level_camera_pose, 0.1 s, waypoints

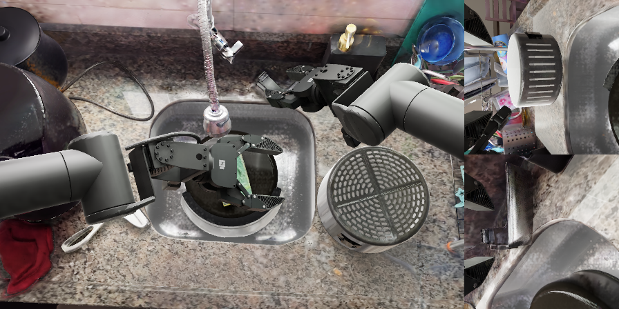R 100 929 461, -45 76 47, -72 0 -69, 62. L 90 824 229, 88 48 3, -1 -4 100, 85. Camera 999, 0 95 31, 100 0 0
R525732365455576547428500431062 L523706307588548503499496600085

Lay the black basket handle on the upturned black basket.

R522740369455576547428500431062 L523706307588548503500496600084
